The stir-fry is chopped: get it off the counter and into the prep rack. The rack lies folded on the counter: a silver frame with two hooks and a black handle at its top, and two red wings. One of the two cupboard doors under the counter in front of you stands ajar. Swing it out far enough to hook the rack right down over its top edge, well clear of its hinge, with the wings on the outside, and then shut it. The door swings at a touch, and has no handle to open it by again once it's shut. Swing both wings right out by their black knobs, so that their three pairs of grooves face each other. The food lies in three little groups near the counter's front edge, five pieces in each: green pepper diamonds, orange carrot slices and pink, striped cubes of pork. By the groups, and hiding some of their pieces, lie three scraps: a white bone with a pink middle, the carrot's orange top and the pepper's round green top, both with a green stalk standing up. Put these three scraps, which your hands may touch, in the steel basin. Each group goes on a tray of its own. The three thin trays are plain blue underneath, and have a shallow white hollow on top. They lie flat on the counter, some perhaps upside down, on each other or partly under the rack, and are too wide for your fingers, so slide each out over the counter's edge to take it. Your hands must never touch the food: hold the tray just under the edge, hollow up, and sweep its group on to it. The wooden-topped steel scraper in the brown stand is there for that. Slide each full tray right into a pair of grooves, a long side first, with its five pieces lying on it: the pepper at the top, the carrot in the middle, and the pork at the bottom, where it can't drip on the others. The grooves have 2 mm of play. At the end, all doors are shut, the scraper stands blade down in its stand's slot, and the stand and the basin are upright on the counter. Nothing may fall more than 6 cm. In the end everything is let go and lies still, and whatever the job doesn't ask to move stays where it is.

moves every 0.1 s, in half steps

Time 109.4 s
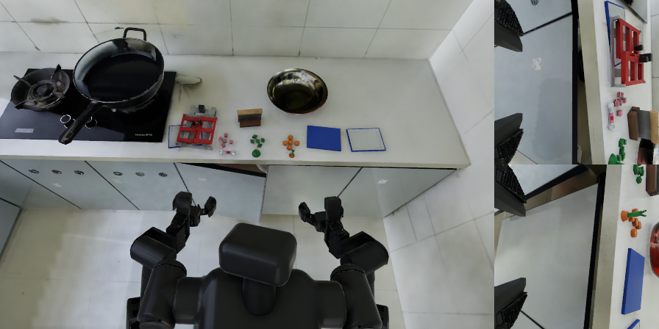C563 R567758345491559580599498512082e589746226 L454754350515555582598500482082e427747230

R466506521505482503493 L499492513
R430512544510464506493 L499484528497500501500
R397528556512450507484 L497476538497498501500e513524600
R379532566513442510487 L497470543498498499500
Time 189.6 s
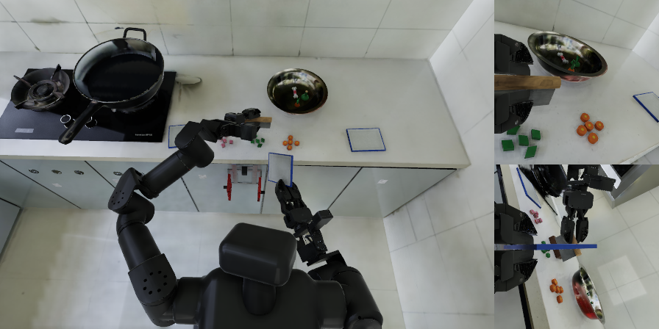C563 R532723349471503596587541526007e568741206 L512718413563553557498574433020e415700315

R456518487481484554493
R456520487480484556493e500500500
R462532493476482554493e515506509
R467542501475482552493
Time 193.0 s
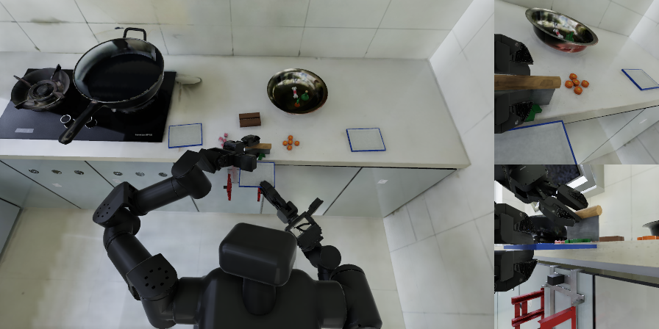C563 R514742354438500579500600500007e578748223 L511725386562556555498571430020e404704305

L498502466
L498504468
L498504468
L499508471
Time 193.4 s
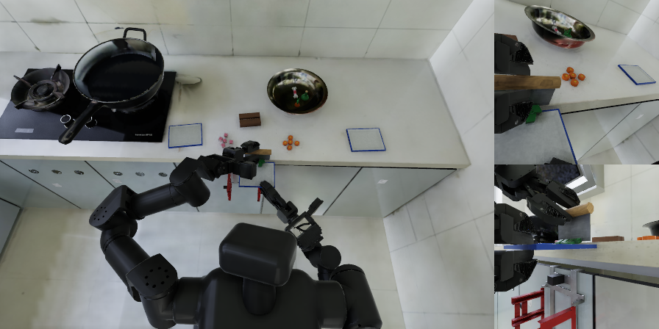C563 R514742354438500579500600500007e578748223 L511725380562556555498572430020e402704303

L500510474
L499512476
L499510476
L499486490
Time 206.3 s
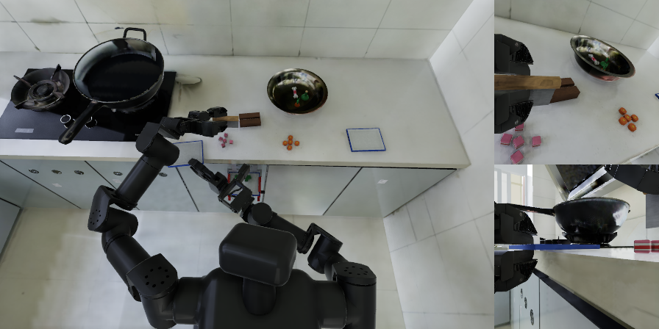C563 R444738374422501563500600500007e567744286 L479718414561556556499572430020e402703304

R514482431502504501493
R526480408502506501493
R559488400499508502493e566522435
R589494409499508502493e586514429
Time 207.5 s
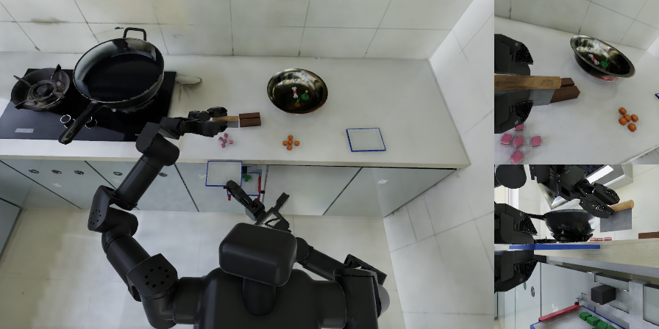C563 R482742354431500573500600499007e598744261 L479718414561556556499572430020e402703304

R499496502
R499496502
R499496502
R499496502
R499496502
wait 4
L500518500
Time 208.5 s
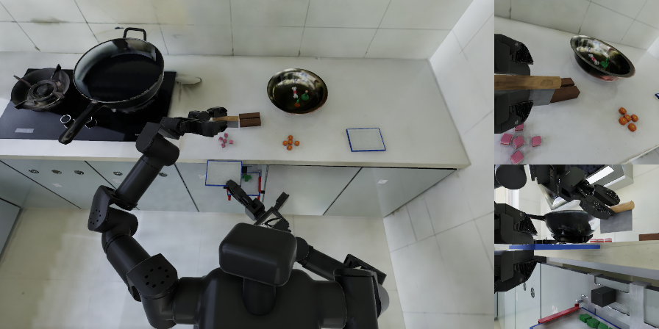C563 R481742354431500572500600500007e598745261 L479718414561556556499572430020e402703304

L498534499
L499548497498502499490
L497548498
L498530477
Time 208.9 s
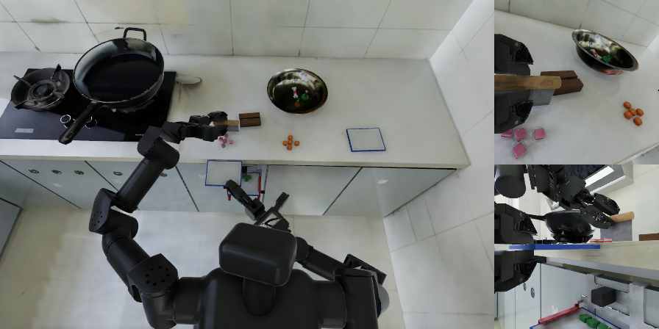C563 R481742354431500572500600500007e598745261 L479725413562556556499572430020e401705302

L497514456
L500502443
L498502442
L500502443
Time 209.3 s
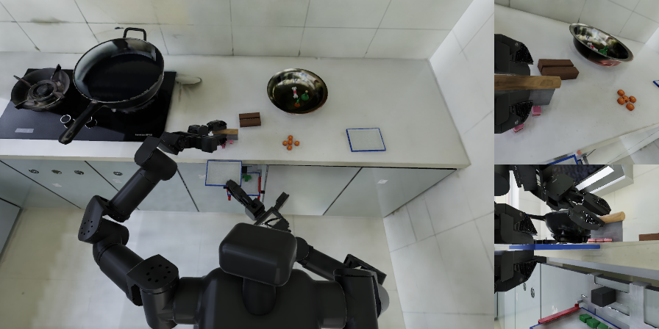C563 R481742354431500572500600500007e598745261 L479726403561556556498572430020e395705295

L500502443
L498502442
L498502442
L499502445
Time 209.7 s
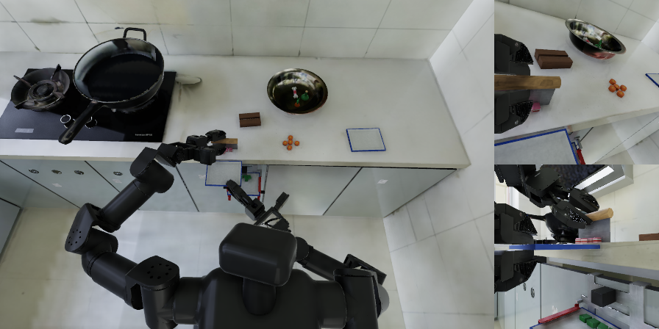C563 R481742354431500572500600500007e598745261 L478726393562556556498572430020e390704288

L499502448
L499502457
L498502466
L498502468
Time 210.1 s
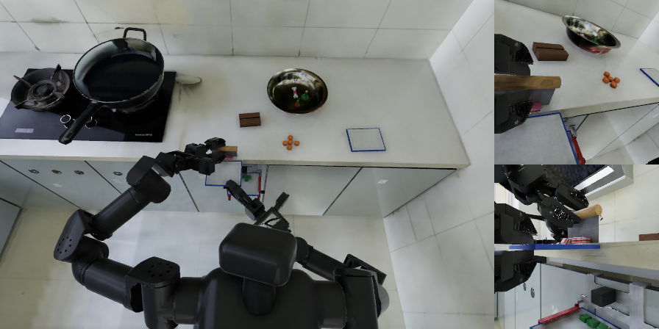C563 R481742354431500572500600500007e598745261 L478726383562556556498572430020e385701282

L498502468
L499506471
L499510476
L500512474
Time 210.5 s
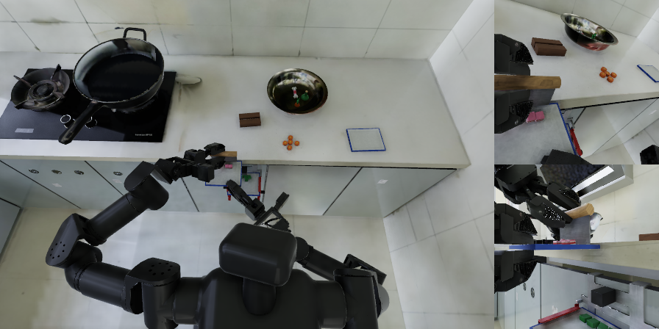C563 R481742354431500572500600500007e598745261 L478727378562556556498572430020e383698278

L500508474
L500482488
L500460504
L500444514e508508517
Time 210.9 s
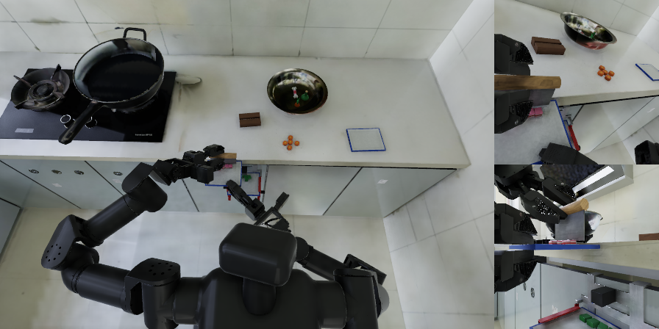C563 R481742354431500572500600500007e598745261 L478723376561557555498571429020e382697277

L502442515e510510518
L500462512
L501482506
L502496501
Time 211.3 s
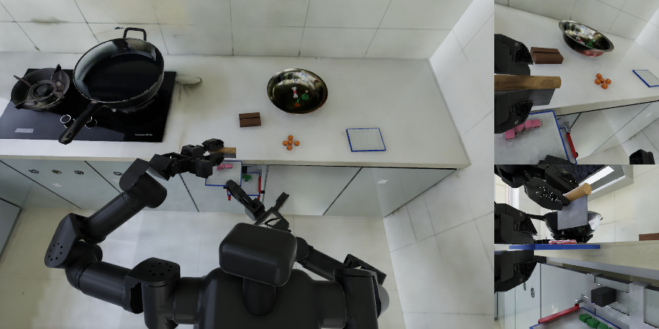C563 R481742354431500572500600500007e598745261 L478717378561556556498571430020e383698279

hold
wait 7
R501502487
R504506472
R512526451
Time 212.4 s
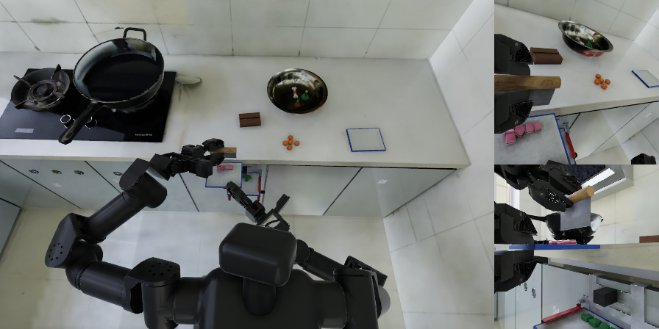C563 R482742351431499573500600501007e599744259 L478717378562556556499571430020e383698279

R518544441
R524560430
R529564424497498498493
R530570417497496498493
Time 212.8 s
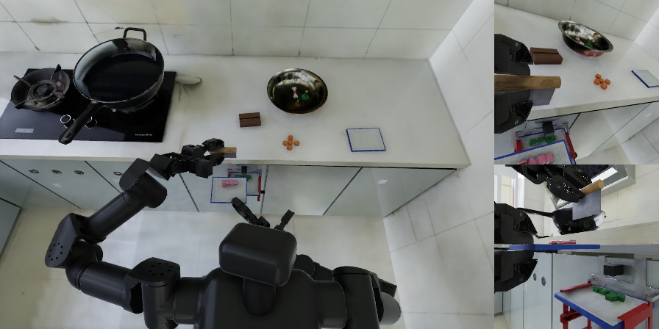C563 R487752338431499572500600501007e605742249 L478717378562556556499571430020e383698279

R532570418
R533580428496496500493e521482447
R533588436e515484453
R534598460
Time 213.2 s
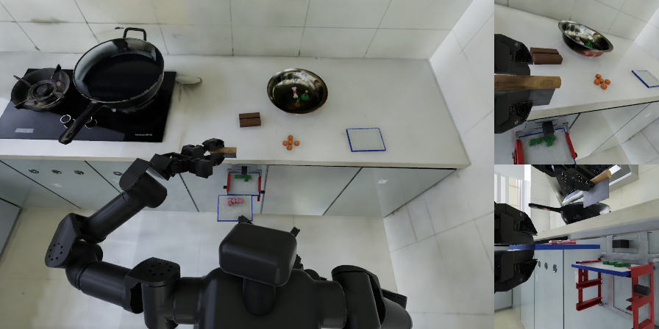C563 R492764326429498570499600501007e609738241 L478717378562556556499571430020e383698279

R531606477498498496493
R526608500
R524606515498496499493
R521598527
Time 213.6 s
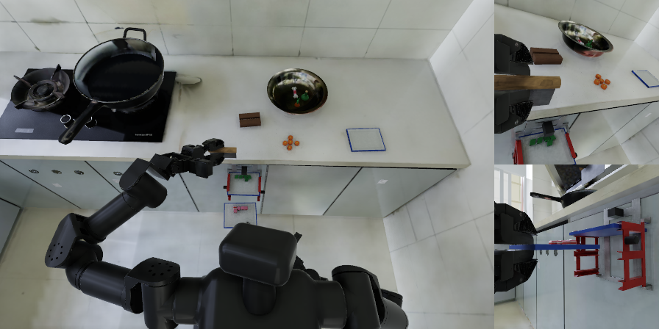C563 R498786325427499569498600500007e606740242 L478717378562556556499571430020e383698279

R522596530e464524520
R517576525e467522515
R515562521
R510534514
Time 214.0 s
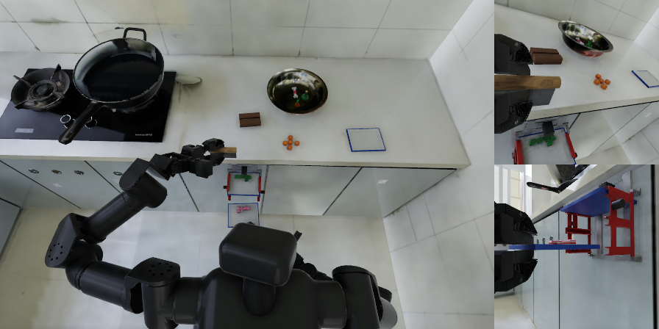C563 R501798329427499569499600500007e601744246 L478717378562556556499571430020e383698279

R504514505
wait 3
R502502504
R502504508
R502502513
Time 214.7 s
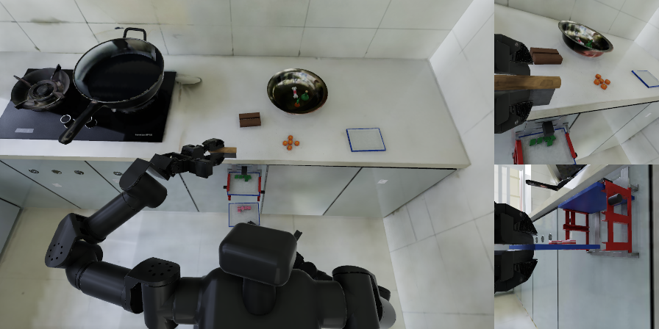C563 R501800331427500569499600500007e600745247 L478717378562556556499571430020e383698279

R501500517
R505500515
R507500511
R508502505
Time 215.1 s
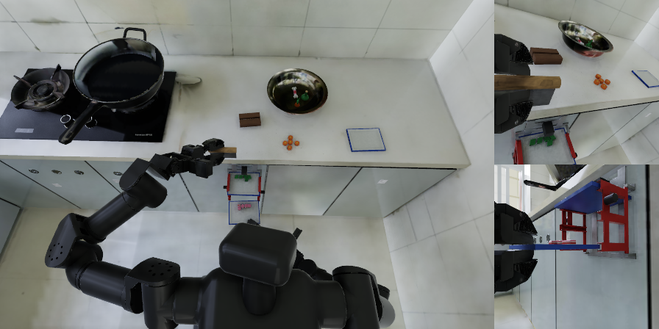C563 R502800333427499569499600500007e600745248 L478717378562556556499571430020e383698279

R510502506
R508502510
R505500515
R500502523501504498493
